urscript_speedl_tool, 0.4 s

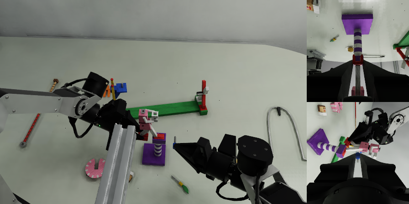R 63 532 321, -79 24 57, -28 -96 1, 9. L -37 590 401, 81 58 -6, 8 -2 100, 18. Camera 708, 0 75 67, 100 0 0

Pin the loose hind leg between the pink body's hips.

speedl(in_tool([0.050, 0.043, 0.104, -0.05, 0.02, 0.01]), a=5) # right
rq_move(255) # right
speedl(in_tool([0.000, 0.000, 0.000, -0.01, -0.01, 0.01]), a=5) # left
rq_move(255) # left
